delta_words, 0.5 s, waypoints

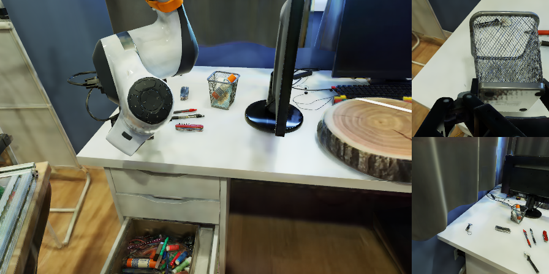R -183 389 635, -29 59 75, 95 5 32, 72. Camera 478, -1 56 83, 100 2 0

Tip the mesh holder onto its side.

R right 18 down 25 away 18 tipaway 9 close 40
